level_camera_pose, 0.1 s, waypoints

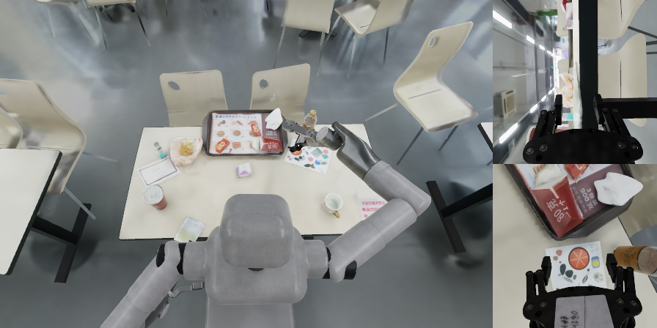R 223 1020 654, -33 81 49, 45 -32 83, 69. L -232 1194 229, 44 0 90, 0 100 0, 39. Camera 1198, 1 89 46, 100 -1 0
R556755413467581549545468583069 L442798307544500590500600500039

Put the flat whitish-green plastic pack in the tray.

R556755413467580549545468583069 L443798310543500590500600500040
